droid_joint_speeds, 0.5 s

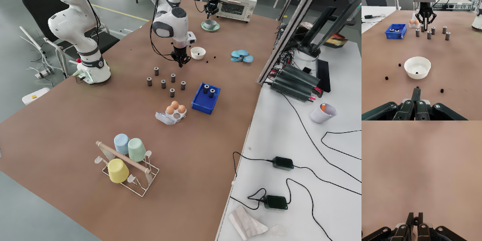R joints -3 16 31 -134 13 153 -76, 456 -238 102, -2 26 -97, 100 5 -1, 11. L joints -68 -4 63 -149 -78 123 142, 421 308 201, 8 -86 -50, -100 -9 0, 0. Camera 832 -1083 769, -21 54 -82, 89 45 6

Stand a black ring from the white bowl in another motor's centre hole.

[-0.09, 0.05, -0.03, -0.10, 0.06, 0.12, -0.20, 1.00, 0.00, 0.00, 0.00, 0.00, 0.00, 0.00, 0.00, 0.99]
